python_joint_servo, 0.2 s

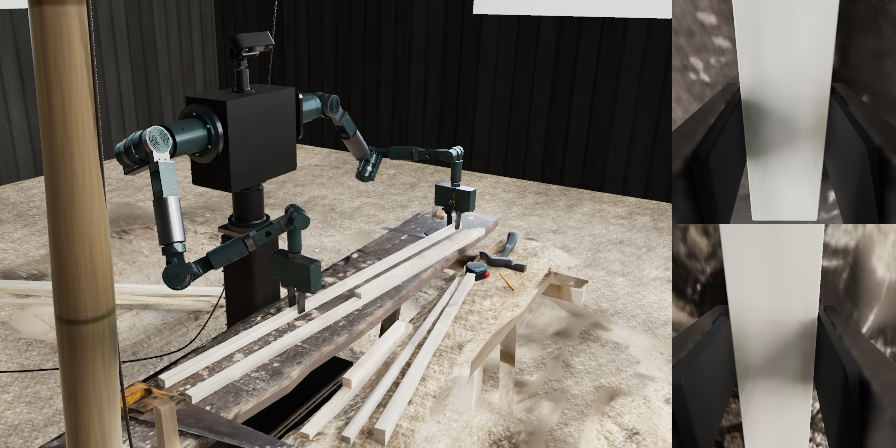R joints -67 75 44 -108 28 112 -31, 316 -169 16, 1 0 -100, 99 -10 1, 26. L joints -92 -48 87 -92 -42 96 96, 403 705 14, 1 0 -100, -100 10 -1, 26. Camera 1331 -1483 870, -52 78 -34, 83 56 0
right.servo_j([-1.164, 1.314, 0.763, -1.886, 0.496, 1.947, -0.547])
right.gripper.move(0.026)
left.servo_j([-1.608, -0.835, 1.513, -1.613, -0.735, 1.667, 1.684])
left.gripper.move(0.026)

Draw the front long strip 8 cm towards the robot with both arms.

right.servo_j([-1.166, 1.317, 0.762, -1.886, 0.496, 1.955, -0.539])
right.gripper.move(0.000)
left.servo_j([-1.602, -0.834, 1.504, -1.616, -0.741, 1.672, 1.684])
left.gripper.move(0.000)
